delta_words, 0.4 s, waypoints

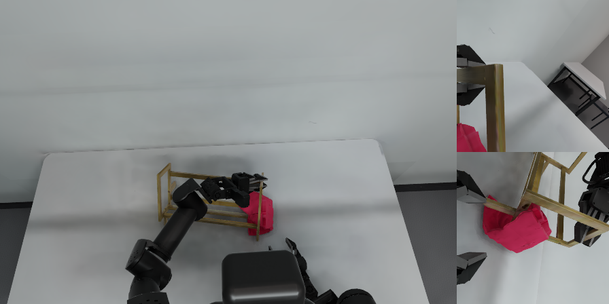R 178 1270 261, -38 32 87, 91 0 40, 67. L 114 1139 471, 89 36 28, -7 72 -69, 20. Camera 1348, -1 88 47, 100 1 0

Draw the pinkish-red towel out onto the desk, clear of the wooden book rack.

R close 1 L left 33 up 46 away 7 tipnear 2 tipright 8 close 20
